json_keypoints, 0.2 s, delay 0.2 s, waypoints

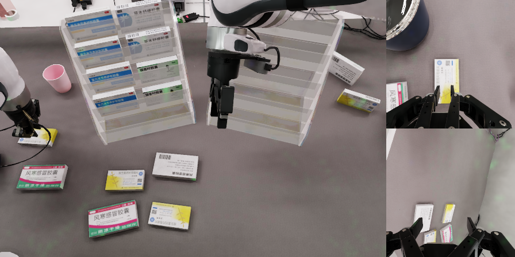R 344 -38 217, -62 9 -78, -78 -13 61, 88. L 429 540 55, 2 19 -98, 100 -8 0, 26. Camera -23 2 799, 52 3 -86, 0 -100 -4
{"right": {"points": [418.6, -49.7, 310.0, 386.2, -31.7, 183.6, 301.6, -45.3, 249.9]}, "left": {"points": [426.8, 516.8, 172.5, 451.8, 538.0, 54.9, 406.3, 541.8, 54.7]}}

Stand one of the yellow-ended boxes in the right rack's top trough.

{"right": {"points": [425.0, -53.3, 310.0, 389.3, -43.2, 183.6, 306.5, -41.7, 253.9]}, "left": {"points": [427.0, 517.2, 172.4, 451.8, 537.7, 54.6, 406.6, 541.5, 54.5]}}
